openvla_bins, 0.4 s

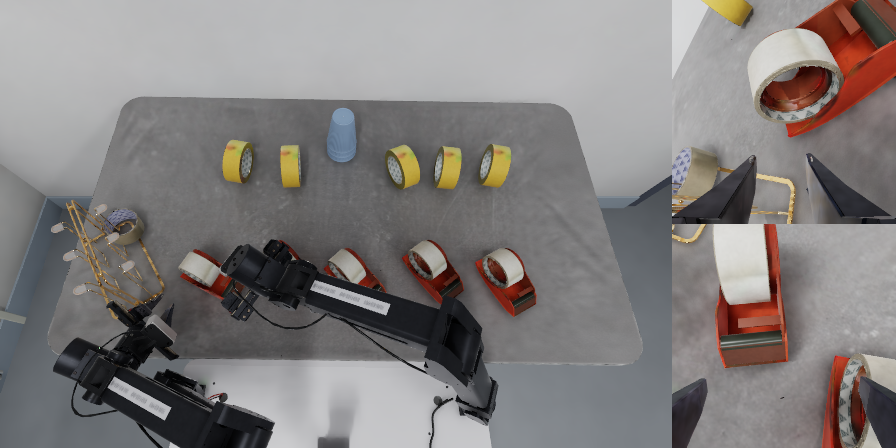R -184 114 804, -50 5 86, 54 -76 36, 88. L -368 171 804, 13 -55 83, 51 75 42, 28. Camera 907, 1 -42 -91

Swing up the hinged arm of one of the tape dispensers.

105 130 140 122 134 111 255 128 128 128 128 127 128 80
